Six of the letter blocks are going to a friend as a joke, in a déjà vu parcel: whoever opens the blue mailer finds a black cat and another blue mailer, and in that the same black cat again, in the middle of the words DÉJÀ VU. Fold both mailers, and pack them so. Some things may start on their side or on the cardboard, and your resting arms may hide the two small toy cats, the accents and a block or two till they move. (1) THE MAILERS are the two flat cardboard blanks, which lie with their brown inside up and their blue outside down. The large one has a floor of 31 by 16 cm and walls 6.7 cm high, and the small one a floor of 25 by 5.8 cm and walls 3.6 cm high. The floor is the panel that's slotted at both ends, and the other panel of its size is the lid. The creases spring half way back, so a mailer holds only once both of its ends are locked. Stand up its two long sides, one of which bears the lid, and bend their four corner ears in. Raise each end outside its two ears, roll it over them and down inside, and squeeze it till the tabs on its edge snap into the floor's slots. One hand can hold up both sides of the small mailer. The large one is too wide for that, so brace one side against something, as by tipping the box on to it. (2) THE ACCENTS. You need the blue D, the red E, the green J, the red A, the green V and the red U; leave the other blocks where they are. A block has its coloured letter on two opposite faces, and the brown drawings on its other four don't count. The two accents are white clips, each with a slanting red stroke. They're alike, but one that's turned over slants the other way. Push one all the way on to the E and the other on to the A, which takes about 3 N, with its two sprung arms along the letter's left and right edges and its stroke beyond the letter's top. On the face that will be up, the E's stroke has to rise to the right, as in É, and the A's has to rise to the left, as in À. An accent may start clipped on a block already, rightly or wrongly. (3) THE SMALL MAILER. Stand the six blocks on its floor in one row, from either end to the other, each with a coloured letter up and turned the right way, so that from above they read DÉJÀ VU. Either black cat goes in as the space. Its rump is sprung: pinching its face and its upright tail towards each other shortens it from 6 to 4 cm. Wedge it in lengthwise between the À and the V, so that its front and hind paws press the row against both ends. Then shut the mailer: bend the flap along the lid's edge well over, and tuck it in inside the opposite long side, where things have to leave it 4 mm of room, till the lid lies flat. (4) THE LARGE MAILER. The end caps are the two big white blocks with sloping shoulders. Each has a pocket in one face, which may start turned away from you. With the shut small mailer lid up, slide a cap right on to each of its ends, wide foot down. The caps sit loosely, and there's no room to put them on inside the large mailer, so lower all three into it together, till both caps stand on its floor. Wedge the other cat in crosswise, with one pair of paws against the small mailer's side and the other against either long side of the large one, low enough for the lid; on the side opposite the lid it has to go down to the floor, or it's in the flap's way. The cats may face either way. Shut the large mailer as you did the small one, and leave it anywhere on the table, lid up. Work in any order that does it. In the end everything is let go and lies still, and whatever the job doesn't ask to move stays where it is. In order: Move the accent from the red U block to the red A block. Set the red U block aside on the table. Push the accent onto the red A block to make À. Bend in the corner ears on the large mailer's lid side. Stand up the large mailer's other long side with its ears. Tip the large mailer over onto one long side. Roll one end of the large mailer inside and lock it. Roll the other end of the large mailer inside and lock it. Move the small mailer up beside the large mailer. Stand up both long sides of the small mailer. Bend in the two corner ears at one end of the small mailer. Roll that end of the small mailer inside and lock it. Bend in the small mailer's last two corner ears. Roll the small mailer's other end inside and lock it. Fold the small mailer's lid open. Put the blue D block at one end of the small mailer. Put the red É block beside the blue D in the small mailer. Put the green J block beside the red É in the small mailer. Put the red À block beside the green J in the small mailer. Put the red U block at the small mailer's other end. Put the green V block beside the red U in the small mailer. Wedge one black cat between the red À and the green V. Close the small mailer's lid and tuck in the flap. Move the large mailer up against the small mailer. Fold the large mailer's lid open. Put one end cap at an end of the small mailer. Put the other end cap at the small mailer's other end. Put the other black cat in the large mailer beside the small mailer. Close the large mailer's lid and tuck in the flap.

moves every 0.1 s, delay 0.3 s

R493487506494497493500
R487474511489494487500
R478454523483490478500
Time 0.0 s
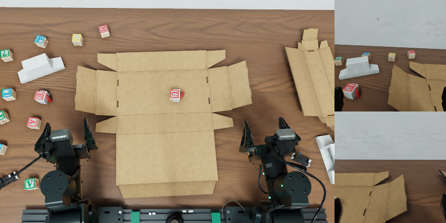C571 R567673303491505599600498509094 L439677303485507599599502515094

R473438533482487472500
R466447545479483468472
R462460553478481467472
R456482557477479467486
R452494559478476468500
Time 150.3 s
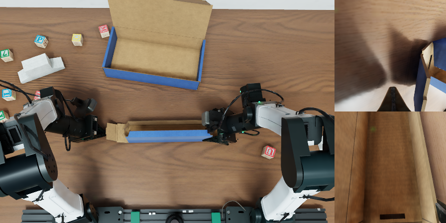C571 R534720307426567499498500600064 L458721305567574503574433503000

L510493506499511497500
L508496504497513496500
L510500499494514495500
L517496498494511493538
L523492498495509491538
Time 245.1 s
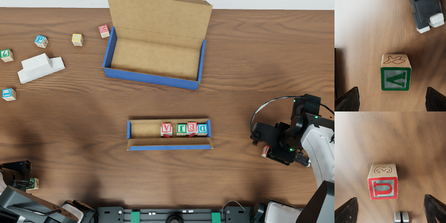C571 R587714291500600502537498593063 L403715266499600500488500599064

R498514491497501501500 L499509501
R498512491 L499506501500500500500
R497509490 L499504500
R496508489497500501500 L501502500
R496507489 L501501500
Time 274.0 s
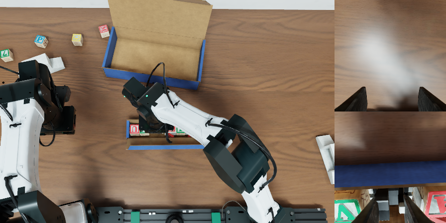C571 R497718309500600500600500502032 L434689300500600502600500502049

R499497501
R499496501
R499496501
R499497501
R499497501
R495486505503500503500
R490476509505500505500
R490470509505500505500
R490465509505500506500
R495467506504500504500
R498470502502500502500
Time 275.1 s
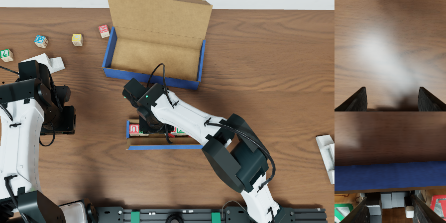C571 R497719309501600499600499502038 L434689300500600502600500502049

R499469501
R497467502502500502500
R495470504503500503500
R493473506504500505500
R494478506504500504500
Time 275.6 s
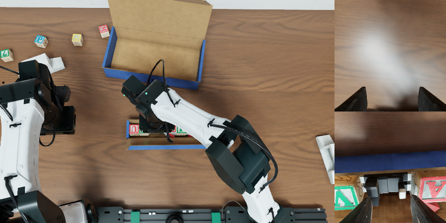C571 R499714307504600496600496502038 L434689300500600502600500502049

R494480505504500504500
R494480505504500504500
R494480506504500504500
R495483505504500504500
R496489503502500503500
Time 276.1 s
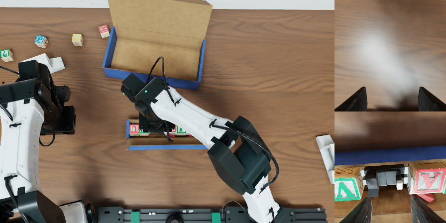C571 R498711308503600497600497502038 L434689300500600502600500502049

R499496501
hold
R500502499
R500503499
R500502499
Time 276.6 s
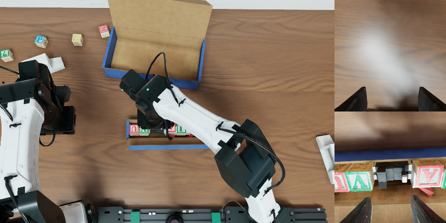C571 R497706309499600501600501502038 L434689300500600502600500502049

R500502499
R500502499
R500502499
R500502499
R500502500
R500502500
R499487503501500500500 L513504487501499501500
R498471507502500502500 L525508475
R500460508502496504540 L538510460505496504500
R505456506500492505540 L542508456511492506500
R520469498494481508529 L547508456517490505460
R530481492489470512512 L548510459520489503460
R540491489489460518506 L551512469521487498472
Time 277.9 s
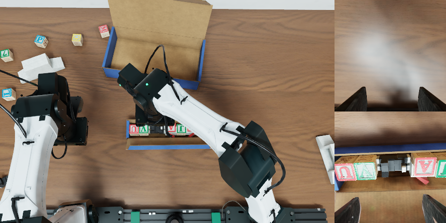C571 R497697309499600498600501504077 L446691290498600506600502498050

R543498486489454524500 L552514478522485494490
R543498488495451530500 L554517490518483490500
R539495492502450536500 L555520498514482488500
R537494492510451539500 L558516507510485485500
R535494493516453541500 L560515509506490485500
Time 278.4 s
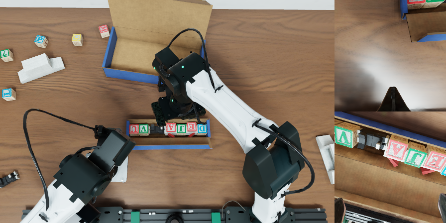C571 R514693308483597481589523539089 L473694276505594533600497494000

R534494493524456541500 L550515508505494487500
R533494495529458541500 L541516506504497489500
R533493495536462539500 L522526504503498495500
R532493497542465537500 L506539501502499500500
R529495497543470532500 L494542499501499503500
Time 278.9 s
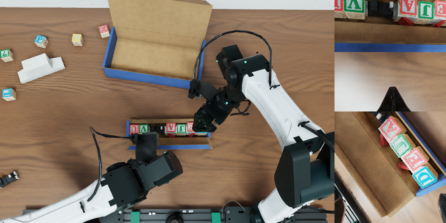C571 R533692307450584480544545578089 L502698280525587543596472499000

R525495499543474527500 L492536499501499503500
R516513495532481520500 L497514504503498499500
R510530492520486514500 L502497508505497496500
R501545491509492509500 L501494507504498496500
R497555494502496505500 L498496506503498498500
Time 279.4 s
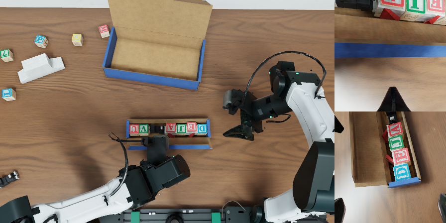C571 R546692307428569494508516598089 L506708280528585544595469499000

R496549497501498503500 L497497504503498499500
R497541499501499503500 L497497503503499499500
R497525497 L497498504503498499500
R496514492498500503500 L497497504503498499500
R495507491498500503500 L496499503
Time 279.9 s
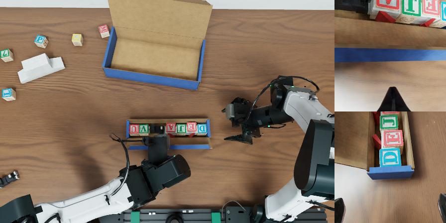C571 R549710310425566500499498600089 L507708281530584545594467499000

R496505491498500503500 L496501502
R496505491498500503500 L496503500
R496504492498500503500 L497503499
R497503494498500503500 L499502499
R498502497
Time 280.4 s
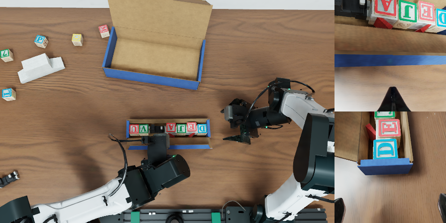C571 R549713309425566500499498600089 L507707282531582548594465499000

R498502497
R499502498
hold
hold
hold
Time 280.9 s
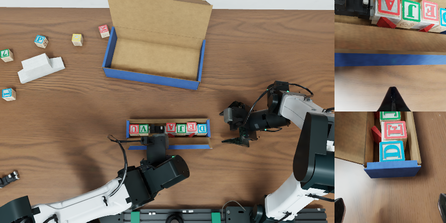C571 R548713307423564499499500600089 L507708282530582548594466500000

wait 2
R490507498496502500500
R480515495492503500500
R472518493490503500500
R470516493490504500500
R473506499495504500500
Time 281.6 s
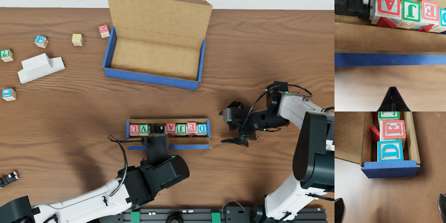C571 R546716308423564500498498600089 L507708282530582548594466500000

R475498502498504500500
R485498502499502500500
R493498502500501500500
R499497503501501500470
R499497502501501500470
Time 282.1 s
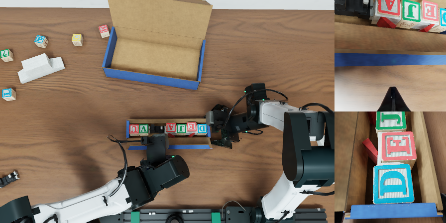C571 R535721308424564498498501600089 L507708282530582548594466500000

R499497501501501500485
R500497501
R500497501
R500497501
R500497501500501500506 L502493512500501499500
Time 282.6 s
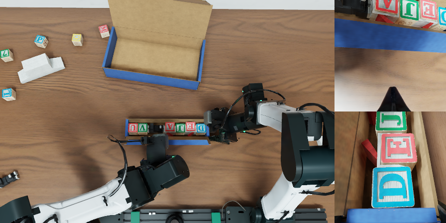C571 R535721308423564499498500600063 L507708282530582548594466500000

R500497501 L504487523501502499500
R500497501 L505484530501503499500
R500497501 L509481531501505498500
R500497501 L509482530501506498500
R500498502 L509484529501506498500
R500498502 L509486529501506499500
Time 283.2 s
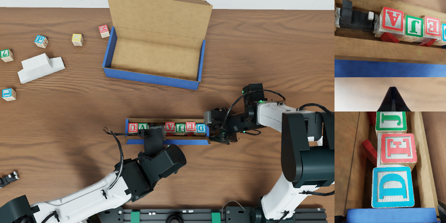C571 R535721308423564499498500600063 L505706289528582549594466503000

L509487530501505499500
L509492531501505499500
L508497531501504499500
L507502529501504499500
L506505526501503499500
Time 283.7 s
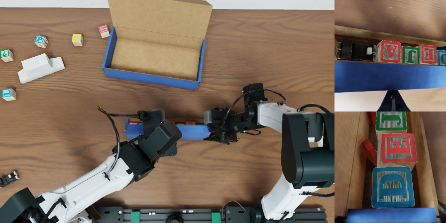C571 R535720308424564499499500600063 L505704301529583548594466502000

L506505522502502499500
L505504519
R499499501501500500531 L504503511501502500500
R499499501501500500531 L503503504
R501493500504500497516 L504501502
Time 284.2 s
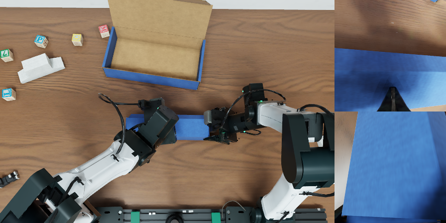C571 R535720308424564499499500600063 L505708309529582549594465502000

R504488499507501494500 L503501502
R505483498511501492500 L503502502
R506484497511502490500 L503502502
R500495494505503492500 L503502502
R494505493499503494500 L503502501
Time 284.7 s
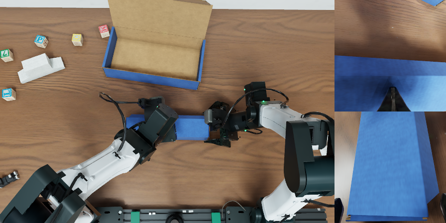C571 R535714309425566506498489599092 L505709310530582549594465502000

R491513493496503496500 L502501501
R491515495497502497500 L502500501
R496513496496502497500 L502499501
R500512495495503497500 L502499501
R503512495495503497500 L502498501
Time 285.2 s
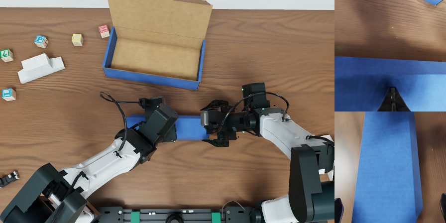C571 R532710309427567512497480598092 L505709310530582549594466501000

R503512495495503497500 L501498501
R503512495496502497500 L501497501
R504512495496502497500 L501498501
R503511496496502497500 L501498501
R502508497497501498500
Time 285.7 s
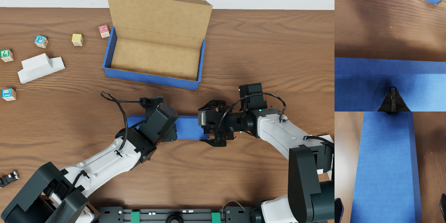C571 R530710309427567512497480598092 L506709310530582549594466500000

R501506498
R501504498
R500502499
hold
hold
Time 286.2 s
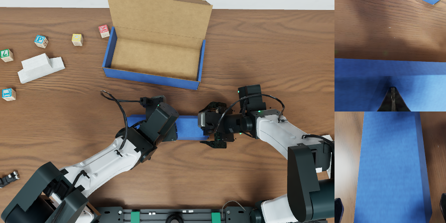C571 R531713308429570511499483599092 L506709310530582548594465500000

hold
hold
R500500501500501500479
R501500503499502500479
R501500502499502500471 L501495501501500499500
R500500501500501500480 L502491503502500498500
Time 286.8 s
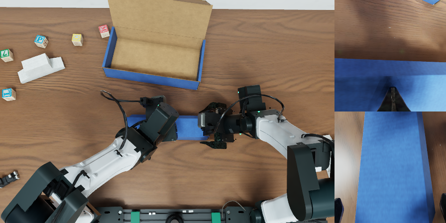C571 R531713308429570511499483599082 L506709310530582548594465500000

R500499501501500500489 L501495501501500499500
R500499501501500500495 L499500499500500500500
R500499501501500500495
R500499501501500500495
R500499501501500500505
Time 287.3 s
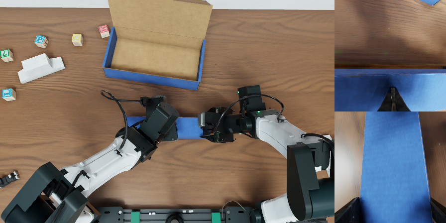C571 R531713309429570511500484599058 L506709310530582548594465500000

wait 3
L495510494498500502500
L491520490496500504500
L490523489496500504500
L490525489496500504500
L490526489496500504500
L490527488495500504500
R500497504501499500509 L493520492496500503500
R499495509502499500500 L497513496498500502500
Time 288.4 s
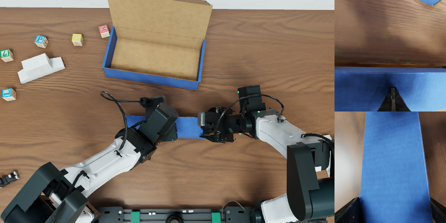C571 R531714309429570512501484599058 L506709310531581549593464499000

R500496509502499500514 L497513496
R501497510501500500500 L497513495498500502500
R501499509500500500495 L496513495497500502500
R501500507499501500488 L496513495497500502500
R501503501497500500494 L496513495497500502500
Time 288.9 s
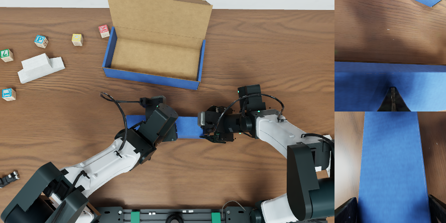C571 R531713310429570512500483599071 L506709311532581550593464499000

R502505497497500500500 L496513495497500502500
R502505498497500500500 L496513495497500502500
R501505498497500500500 L496513495497500502500
R501505498497500500500 L496512495497500502500
R501504498497500500500 L496512495497500502500
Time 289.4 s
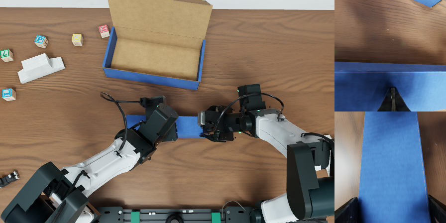C571 R531713310429570512500483599062 L506709311532581550593464499000

R502505498497500500500 L496512495497500502500
R502504498497501500500 L496512495497500502500
R501504498 L496512495497500502500
R500501499 L496511495498500502500
L496510495498500502500
L496508495
L496507495
L496507495498500502500
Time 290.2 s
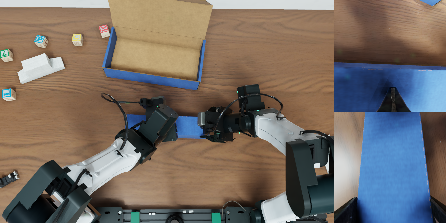C571 R531715309430570510500485599061 L506710311532581550593464499000

L496507495
L497507495
L497507495
L497507496
L497507496
L497506496
L497506496
L497505497
L497505497
L498504497
L498504497
L498504497
L497504497
L497504497
L497504497
L498504497
L498504497
L497504497
L498502499
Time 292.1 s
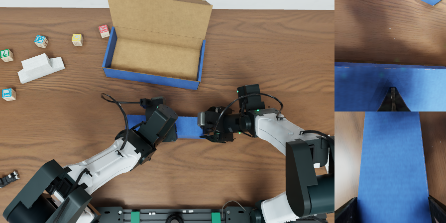C571 R531715309430570510500485599061 L506711311532581550593464499000

L498502499
L498502499
hold
L499501499
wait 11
R500500500500499500504
hold
R500500500500499500517 L499503501
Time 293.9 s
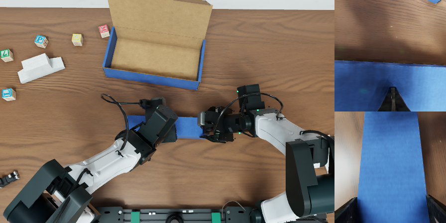C571 R531714309430570510500486599061 L506711310531581550593464500000

R501501499500500500515 L500505502500500500500
R506487503504499500507 L501504502
R511472507507498500500 L501504501501500500500
R515464506505499500500 L502504501
R514461504503500500500 L501504501
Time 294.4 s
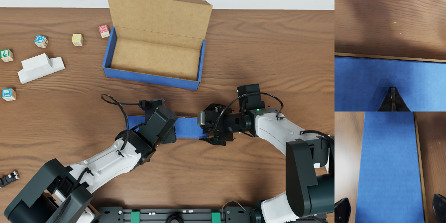C571 R531714309429570509500487599079 L505713309530582548594465500000

R509475501 L500504502
R505487502503500500500 L500504502
R502495503503500500500 L500504502
R502496502 L500504502
R502496502 L500504502
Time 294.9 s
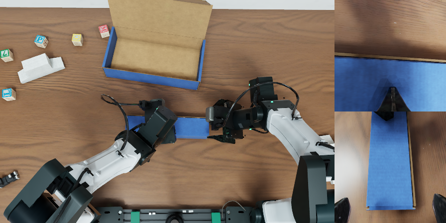C571 R536704309429570509500488599079 L505713309530582548594465500000

R502496501 L501504502
R501496501 L501504501
R501497501 L501504502
L500504502
L500504502
L500504502
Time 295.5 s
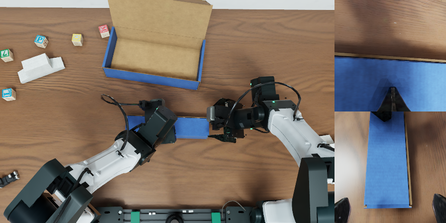C571 R536703309429570510500486599079 L505713309530582548594465500000

L500504502
L500504502
R508494506496511497500 L506481508503500497500
R517487512493522495500 L512458514507500494500
R530476522492537491500 L514459518506509499536
R540470530491547489500 L515461523507518502536
R546466531491554491481 L521460538510531505521
R549466528492558494481 L525460550511540508500
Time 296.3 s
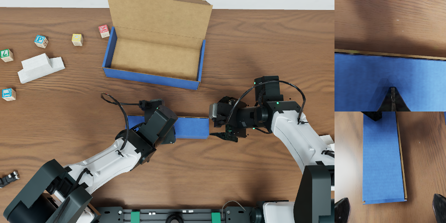C571 R539699311432571516510487599079 L504712308528584546595468501007

R551468523494559499490 L528456560513548508500
R551468520496560503500 L527453564515554506500
R552471515499560507500 L521454564516557504500
R551473512502560510500 L517456564516560502500
R550475509505556512500 L511456562517561499500
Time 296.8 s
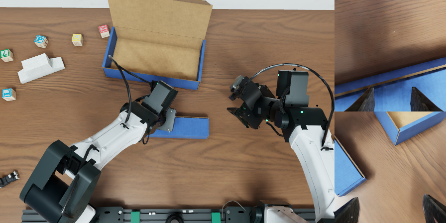C571 R556682321461577551570489570060 L504710320525593528592486463036

R547479506505553513500 L508456563519562495500
R537484504505541511500 L502456560521562491500
R528485505505530508500 L499457559523563488500
R518490505504518503500 L494459554525560485500
R511494505503509500500 L492460551527558482500
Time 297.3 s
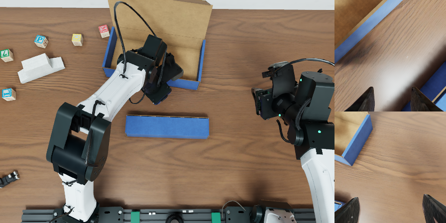C571 R571668325489567573599498516060 L499706337532595506550489414036

R508495505503505499500 L493468538523547484500
R507496505502504498500 L495476528520537486500
R506497504502504498500 L502482518514522490500
R506497504502504498500 L506484516511510492500
R506497504502504499500 L509480517511504493500
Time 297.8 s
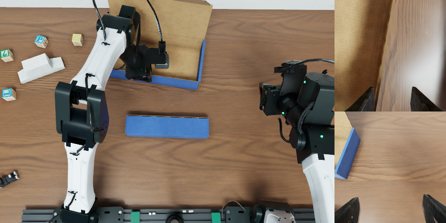C571 R574666325495565576600501506060 L490704348541591490497491400036

R506497504501504498500 L510476518511502493500
R505499502500503499500 L510476517511501493500
R504499502 L510475518511501493500
R502499502 L510476517511501493500
R501499502 L510475517511502493500
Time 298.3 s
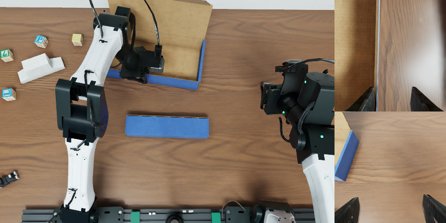C571 R575666325497564577600499504060 L488707348542590486486491401036

L509476515510501494500
L507478513508501495500
R500502501 L504483508506501497500
L502487505504501498500
L500492502
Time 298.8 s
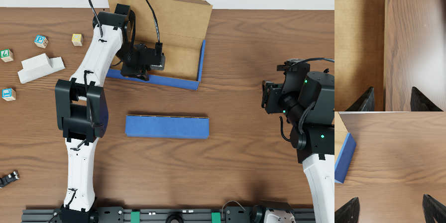C571 R575665326498564577600499503060 L490704350546588490485496401036

L500492502
L500494500
L500496500
L499497499
hold
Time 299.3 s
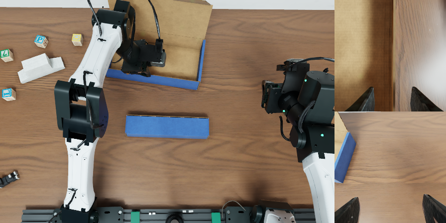C571 R575665326498564577600499503060 L491702352547588492484500401036

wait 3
L495505498
L490508497501500501500
L497518493499500501500
L504528492497501501500
L506534492495501502500
